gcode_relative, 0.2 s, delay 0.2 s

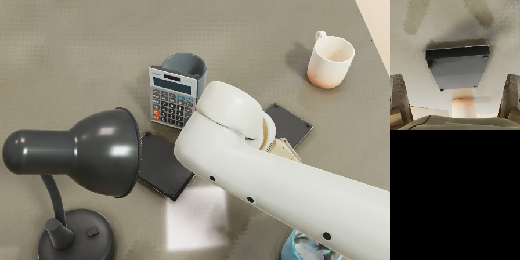R 571 -143 53, 42 -41 -81, 76 64 7, 136. Camera 159 32 671, 59 -6 -81, -10 -100 0

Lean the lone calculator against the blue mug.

G91 G1 X5.4 Y0.6 Z-11.9 A-1.9 B1.1 C1.0 S136.9
